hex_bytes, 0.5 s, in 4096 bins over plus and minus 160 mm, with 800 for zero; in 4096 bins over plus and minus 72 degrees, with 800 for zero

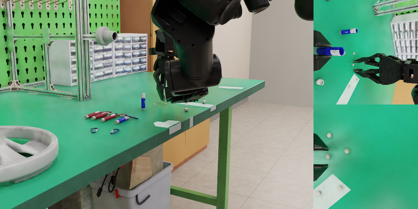R 35 269 1345, 1 100 1, 95 -1 33, 24. L 43 234 1170, -30 37 88, 95 0 32, 13. Camera 297, 0 22 98, 100 0 0

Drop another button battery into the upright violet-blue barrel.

8238028B3800800800C62800800800800800800FFF
